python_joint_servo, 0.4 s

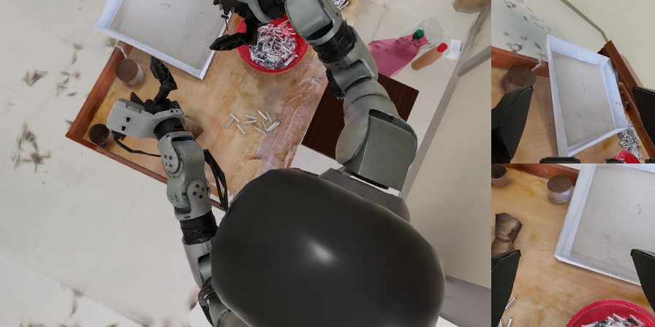R joints -30 -46 -29 -20 -9 76 79, 307 -269 175, 70 33 -63, 40 -91 -4, 82. L joints -50 -2 -33 8 -63 11 33, 373 -120 163, 82 -54 -19, -29 -68 68, 82. Camera 106 4 704, 7 -14 -99, -88 -47 0
right.servo_j([-0.522, -0.806, -0.499, -0.353, -0.157, 1.331, 1.376])
right.gripper.move(0.082)
left.servo_j([-0.868, -0.040, -0.576, 0.140, -1.099, 0.197, 0.573])
left.gripper.move(0.082)

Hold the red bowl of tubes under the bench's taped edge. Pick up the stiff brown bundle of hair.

left.servo_j([-1.103, -0.128, -0.912, 0.377, -1.424, 0.084, 1.005])
